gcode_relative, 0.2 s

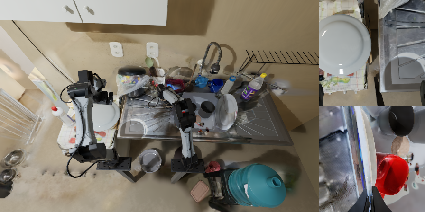R 407 -153 165, 18 -46 -87, -11 -89 44, 4. L 278 275 421, 45 0 -89, -1 -100 0, 98. Camera -185 -38 1098, 54 0 -84, 3 -100 2

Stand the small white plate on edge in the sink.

T1 G91 G1 X0.0 Y0.0 Z0.0 A0.0 B0.0 C0.0 S0.0
T2 G91 G1 X0.0 Y0.0 Z0.0 A0.0 B0.0 C0.0 S98.2
